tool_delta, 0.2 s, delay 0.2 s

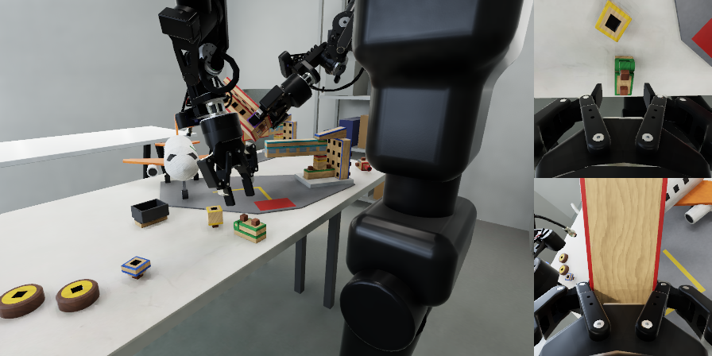R -29 98 757, -74 63 -23, 16 51 85, 64. L -54 212 560, 24 96 -12, 61 -5 79, 56. Camera 296, 0 29 96, 100 0 0

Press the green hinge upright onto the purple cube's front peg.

R500500500500500500461 L508503514505501502502
